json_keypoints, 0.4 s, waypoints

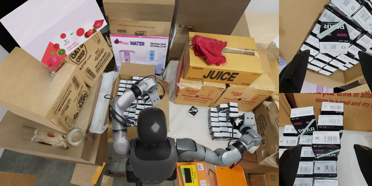R 193 -497 148, 81 -5 -58, -7 -100 -1, 68. L 328 17 187, 15 9 -99, -46 89 1, 66. Camera -139 45 1077, 47 2 -88, 1 -100 -2
{"right": {"points": [95.4, -490.7, 217.6, 196.1, -452.8, 148.5, 190.0, -540.7, 147.5]}, "left": {"points": [310.8, 5.8, 304.8, 308.4, 54.8, 187.1, 348.2, -21.4, 186.0]}}

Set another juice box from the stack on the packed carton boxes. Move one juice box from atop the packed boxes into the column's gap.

{"right": {"points": [121.5, -490.1, 169.4, 222.6, -452.8, 100.5, 215.7, -541.0, 99.4]}, "left": {"points": [314.8, 10.1, 272.7, 312.2, 59.3, 155.1, 351.9, -17.0, 153.9]}}
